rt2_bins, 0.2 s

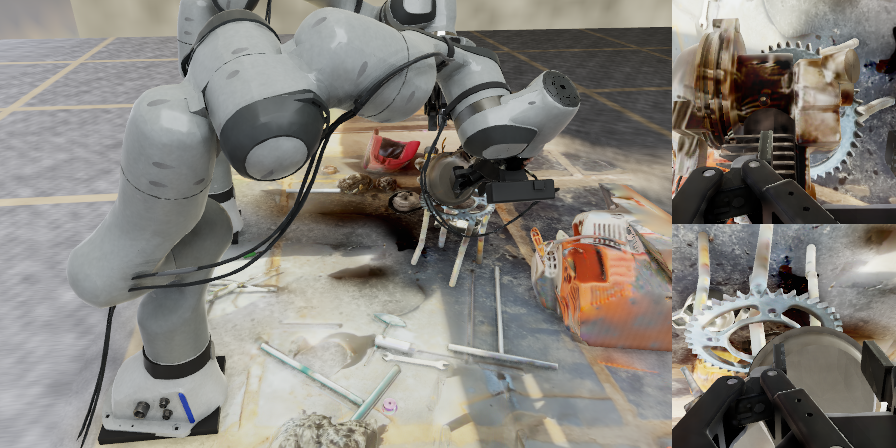R 588 -79 293, -9 59 -80, -99 -9 4, 51. L 581 152 352, -6 -48 -88, -1 88 -48, 70. Camera 204 -957 770, 10 85 -52, 99 -11 0

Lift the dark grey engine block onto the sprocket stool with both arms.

0 129 126 132 128 128 128 106 129 133 137 128 128 128 51
